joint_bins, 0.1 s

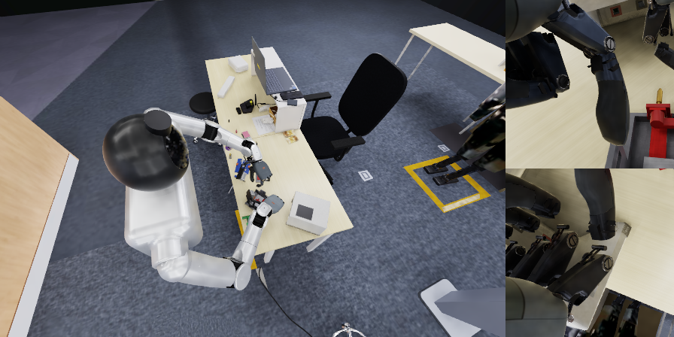R joints -32 -15 54 -87 43 32 18, 395 -92 75, -1 0 -100, 83 56 -1, 12, tips 22 91 50, 6 134 127, -22 86 78, -43 102 82, -63 120 75. L joints -52 10 -63 -62 -40 -33 -33, 374 41 128, -26 -13 -96, -38 92 -2, 30, tips 20 -59 62, 15 -136 137, -18 -101 59, -38 -117 63, -56 -130 67. Camera 177 -462 1081, 19 52 -83, 94 -34 0

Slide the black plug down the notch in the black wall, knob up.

128 128 128 128 128 128 128 0 128 128 128 128 128 128 128 128 128 128 128 128 128 128 128 127 127 127 131 128 128 127 85 128 128 128 128 128 128 128 128 128 128 128 128 128 128 128
